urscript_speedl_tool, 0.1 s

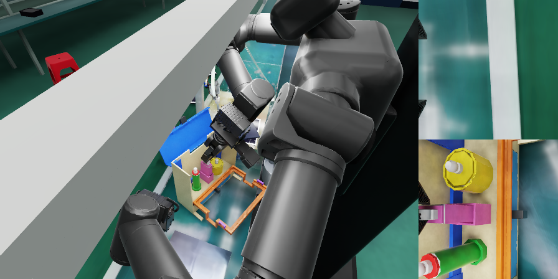R -12 628 559, -30 91 27, -66 1 -75, 10. L -171 744 317, -15 99 7, 36 -1 93, 62. Camera 788, 0 69 73, 100 0 0

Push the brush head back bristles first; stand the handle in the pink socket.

speedl(in_tool([0.013, 0.002, 0.025, 0.00, 0.00, 0.00]), a=5) # right
rq_move(255) # right
speedl(in_tool([0.000, 0.000, 0.000, 0.00, 0.00, 0.00]), a=5) # left
rq_move(106) # left
